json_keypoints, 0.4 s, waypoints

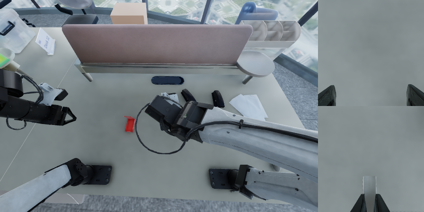R 235 -42 101, 46 5 -89, 18 -98 5, 11. L 208 395 142, 19 -2 -98, -9 -100 1, 70. Camera 61 -2 554, 45 2 -89, 3 -100 -1
{"right": {"points": [179.2, -47.2, 206.9, 232.0, -26.7, 100.0, 237.6, -56.6, 101.4]}, "left": {"points": [184.7, 397.8, 260.1, 203.8, 350.5, 142.7, 211.6, 439.6, 142.1]}}

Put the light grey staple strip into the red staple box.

{"right": {"points": [120.5, 123.4, 210.1, 180.1, 129.4, 105.7, 179.2, 109.3, 106.0]}, "left": {"points": [184.9, 397.8, 260.3, 204.0, 350.4, 142.8, 211.8, 439.7, 142.3]}}
